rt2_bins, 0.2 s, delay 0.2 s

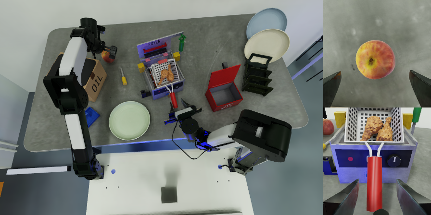R 276 -60 90, 93 28 -25, 29 -96 0, 47. L 579 290 102, 47 -1 -88, -29 -95 -15, 87. Camera -38 14 801, 38 -1 -92, -5 -100 -2

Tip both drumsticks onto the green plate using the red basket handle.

0 134 130 126 128 128 128 116 128 128 128 128 128 128 0
